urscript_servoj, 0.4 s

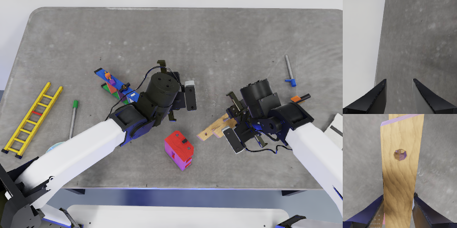R joints 26 81 66 -50 -1 -100, 308 -162 152, 35 18 -92, 74 55 39, 26. L joints -45 93 73 -10 -20 59, 393 7 228, 80 -33 -51, -57 -14 -81, 25. Camera 13 15 839, 41 1 -91, 2 -100 0
servoj([0.4489, 1.4089, 1.1560, -0.8668, -0.0089, -1.7533]) # right
rq_move(180) # right
servoj([-0.7867, 1.6282, 1.2741, -0.1702, -0.3437, 1.0323]) # left
rq_move(182) # left

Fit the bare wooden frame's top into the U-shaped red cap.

servoj([0.5204, 1.5268, 1.2043, -0.9019, 0.1146, -2.1464]) # right
rq_move(255) # right
servoj([-0.6759, 1.6930, 1.4118, -0.5477, -0.1023, 1.3251]) # left
rq_move(179) # left
